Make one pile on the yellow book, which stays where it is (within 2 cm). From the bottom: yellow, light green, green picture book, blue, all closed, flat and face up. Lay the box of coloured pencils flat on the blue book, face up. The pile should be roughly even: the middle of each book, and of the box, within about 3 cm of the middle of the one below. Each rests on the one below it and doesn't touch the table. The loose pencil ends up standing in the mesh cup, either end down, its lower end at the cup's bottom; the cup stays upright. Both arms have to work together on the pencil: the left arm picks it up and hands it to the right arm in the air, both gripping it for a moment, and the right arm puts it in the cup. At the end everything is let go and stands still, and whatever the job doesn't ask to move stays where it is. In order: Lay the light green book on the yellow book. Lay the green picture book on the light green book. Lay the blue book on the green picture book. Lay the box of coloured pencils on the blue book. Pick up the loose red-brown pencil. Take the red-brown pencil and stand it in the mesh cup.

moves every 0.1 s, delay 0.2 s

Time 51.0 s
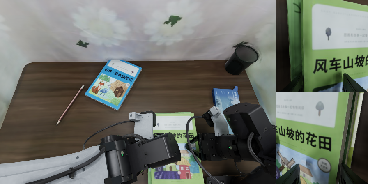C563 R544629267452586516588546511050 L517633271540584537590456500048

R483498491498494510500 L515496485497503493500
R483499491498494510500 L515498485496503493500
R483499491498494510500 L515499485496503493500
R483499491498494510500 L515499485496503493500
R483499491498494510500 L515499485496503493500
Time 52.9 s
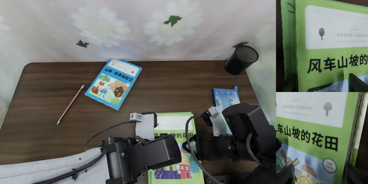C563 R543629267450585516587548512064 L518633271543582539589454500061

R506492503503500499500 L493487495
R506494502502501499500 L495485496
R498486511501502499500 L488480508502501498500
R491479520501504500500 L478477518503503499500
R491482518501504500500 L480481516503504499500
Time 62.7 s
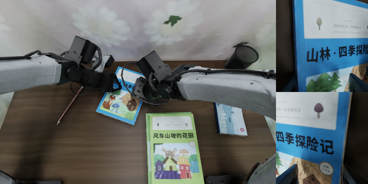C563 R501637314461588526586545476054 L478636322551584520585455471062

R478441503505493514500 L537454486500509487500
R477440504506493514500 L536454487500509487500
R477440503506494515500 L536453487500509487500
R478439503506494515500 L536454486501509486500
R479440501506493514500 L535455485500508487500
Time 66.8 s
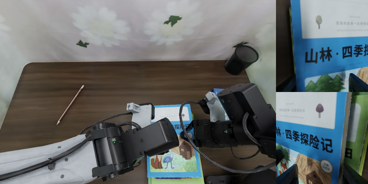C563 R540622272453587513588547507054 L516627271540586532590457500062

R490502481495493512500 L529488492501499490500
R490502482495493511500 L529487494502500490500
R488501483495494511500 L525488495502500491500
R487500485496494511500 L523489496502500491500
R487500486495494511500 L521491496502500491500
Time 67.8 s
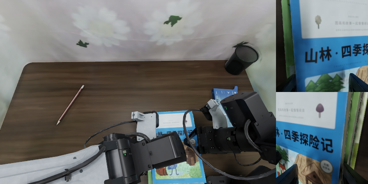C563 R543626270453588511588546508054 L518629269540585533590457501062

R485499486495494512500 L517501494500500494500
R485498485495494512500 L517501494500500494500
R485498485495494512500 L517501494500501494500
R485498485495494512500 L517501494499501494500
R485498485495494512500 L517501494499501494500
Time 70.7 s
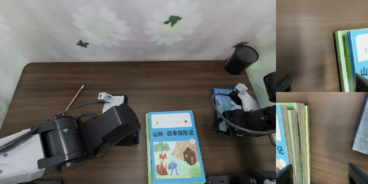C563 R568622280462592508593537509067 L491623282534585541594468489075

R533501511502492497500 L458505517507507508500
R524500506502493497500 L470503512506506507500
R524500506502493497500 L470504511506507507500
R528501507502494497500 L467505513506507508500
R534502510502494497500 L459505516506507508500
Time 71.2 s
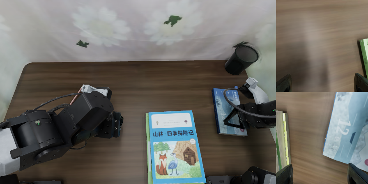C563 R579623285466594507594532514067 L477624287530585544595476482075

R524501506502494498500 L471504511505507507500
R524501507502494497500 L471504511505508507500
R528501510502494497500 L468505512506509508500
R535502512502495496500 L461506515506508509500
R526501508502495497500 L472505509505508507500
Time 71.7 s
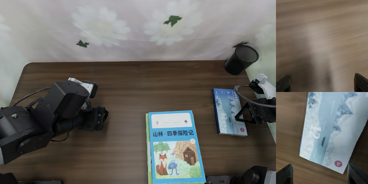C563 R591624290471595506594528518067 L463625294526584548596484476075

R526501508502495497500 L472505509505509507500
R529501511502495497500 L469505511505509507500
R535502513502496496500 L463506514506509509500
R525501508502496497500 L474506509504508507500
R524502507502496497500 L475507507503509507500
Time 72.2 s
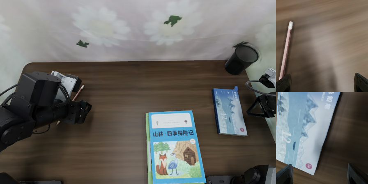C563 R604626296476597505595523521067 L448625301522582553595493471075

R524503507502496498500 L475508508503508507500
R526505508502497498500 L473509508502508507500
R521504505501497498500 L479511505501508506500
R515506503501497499500 L485515501498507505500
R511507502 L490518498496506504500
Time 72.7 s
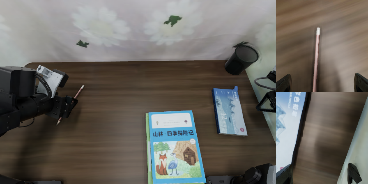C563 R614628300480598506595518525067 L437626306519581556594502465075

R508509500 L492519497496504503500
R506507500501499500500 L494517498496503503500
R506506500 L494515497496502502500
R503506498 L496515496496502502500
R502507496 L497515496496501501500
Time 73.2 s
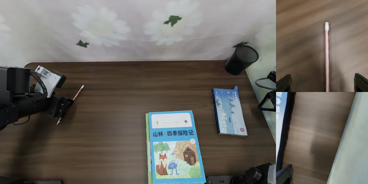C563 R618631302482598506595516527067 L433630307519583552592504461075

R500508495 L499516495495501501500
R498507494 L499514495495500501500
R497506492499499503500 L499510495497500501500
R496505491499499503500 L499508496
R496505491499500503500 L499507496
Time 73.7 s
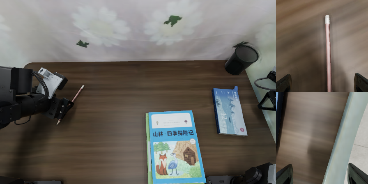C563 R619632304484598508595514527067 L433632306519585549591503459075

R496504491499500503500 L499507496
R496504491499500503500 L499507496
R495504493499500503500 L499506497
R495502495 L499505498
R496501498 L499503499
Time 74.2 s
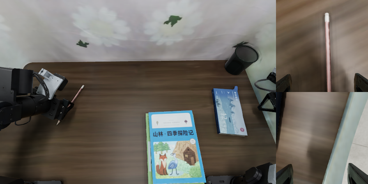C563 R619633302483598506595515527067 L433633306519586548591503459075

R497500499
R498499500
R499498501
hold
hold
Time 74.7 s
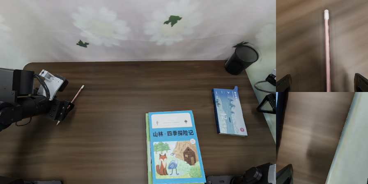C563 R618634301481598506595517527067 L433634305519586548591503459075

hold
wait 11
R494498500500502498531
R488497498501504496531
R474495494500509493515
R463495492499512491500
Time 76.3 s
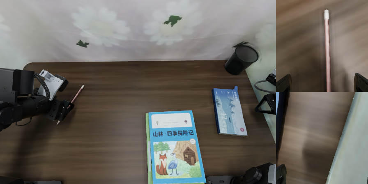C563 R618633302482598507595516527090 L433634305519586548591503459075

R469497492498512492500
R471498490498515491500
R469500489497518490500
R468499488497517490500
R469498490498519489500
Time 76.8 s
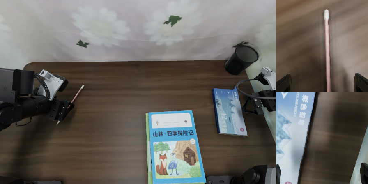C563 R605630300493599511598505518098 L433634305519586548591503459075

R470499489498520487500
R474500489499519488500
R480504492499519489500
R484507495498518490500
R490508496497514491500
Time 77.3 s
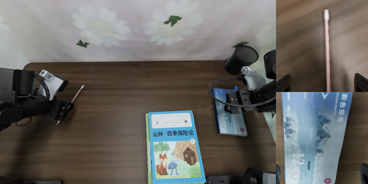C563 R589627298505599513600494503098 L433634305519586548591503459075

R498512499497511493500
R504515501497508494500
R504515504497505495500
R503514505498503496500
R503512504498502496500
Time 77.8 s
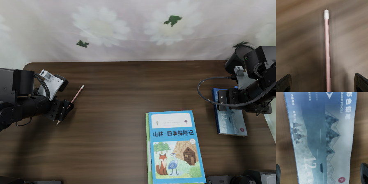C563 R585629300513599511599488490098 L433634305519586548591503459075

R503511505498501496500
R503511505498500496500
R503511506498500497500
R503508504499500497500
R502505503499500497500
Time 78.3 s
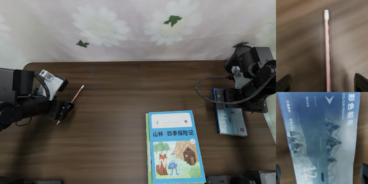C563 R585632301514599510599487488098 L433634305519586548591503459075

R502504502499500497500
R502504502499500497500
R503504502499500497500
R502504502499500497500
R502503502
R501501502
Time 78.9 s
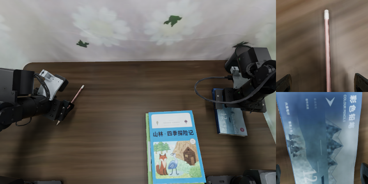C563 R585633302515599509598486489098 L433634305519586548591503459075

hold
hold
hold
hold
hold
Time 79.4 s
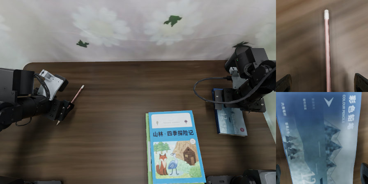C563 R586634302516598508598484489098 L433634305519586548591503459075

hold
R500501504 L501501500499500500460
R500502507 L501502499499500500460
R500505511 L501504499498500500479
R500507514 L501505498497500500500
R501509514 L502506498497499500500
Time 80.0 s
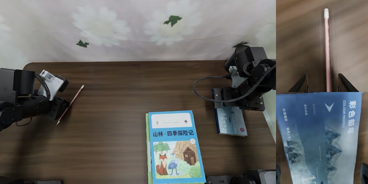C563 R586634304517598509598485488098 L433635305518586547591503459035

R502509513 L502505498497499500500
R506506508 L502505498497499500500
R509503504500499501500 L502506498497499500500
R509501500501498502500 L503506498496499500500
R509501499500498503500 L503505498496499500500
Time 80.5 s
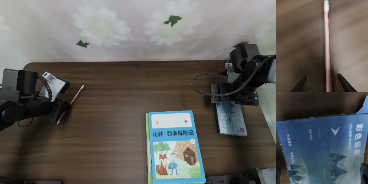C563 R586638309517598509598485488098 L432638304518588543591502459033

R505502496500498506500 L504503499497499500500
R503503496500498509500 L504501499
R502504495500498510500 L503501500
R502505494499497510500 L503501500498499500500
R502505493499497510500 L503502499
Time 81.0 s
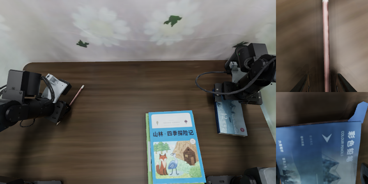C563 R589638311513599511599489488098 L432640303517590540591501460033

R502506493499498510500 L503502500
R502507492499498509500 L503501500498499499500
R502509492499499508500 L503502499
R501508491498499506500 L503502500
R501507490497499504500 L503501500498499499500
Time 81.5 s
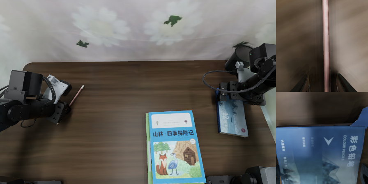C563 R592638311504599513599498488098 L432642302516591538592501460033

R499506489497499503500 L503501500
R498505488496500502500 L503500500
R498505488496500502500 L503499501
R498505488496500502500 L503499501
R498505489496499502500 L503499501
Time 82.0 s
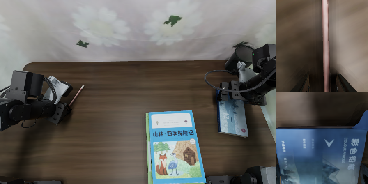C563 R592638311503599513599499488098 L432643302516592537592500460033

R498505489497499502500 L503499501
R497505489497499502500 L503499501
R497505488496500502500 L503499501
R498505489496500502500 L502499501
R499504492 L502499501
R499503494 L502499501
R500503495 L502499501
R500502497 L502499501
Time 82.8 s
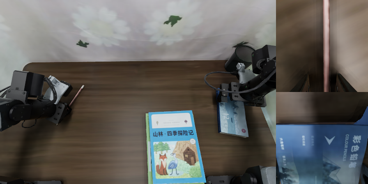C563 R592639310502599511599499488098 L432643302516592537592500461033

hold
hold
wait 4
R500500500500500500494 L501499500500501500467
R500500500500500500494 L500499500500501500467
R500500500500500500495 L500500500500500500491
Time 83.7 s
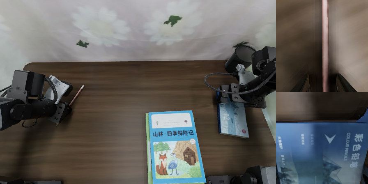C563 R592640309501599511599500488098 L433642302516592536592500461010

R500500500500500500505 L499500500500500501494
L499500501500500501494
L498500501500500501494
R500496501502500500500 L498499501
R500493502503500499500
R501484505507500499500 L499494502503500501494
R501475508510500498500 L499490504505500500494
R502473511511500498500 L499484506507500500494
